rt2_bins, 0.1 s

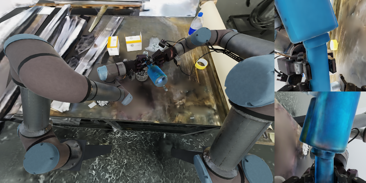R 517 -18 222, -42 88 -24, 0 26 97, 36. L 557 -18 208, 46 -87 -17, -5 17 -98, 56. Camera 71 23 760, 44 4 -90, 5 -100 -2

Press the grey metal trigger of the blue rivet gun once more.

0 128 128 128 128 128 128 255 128 128 128 128 128 128 34
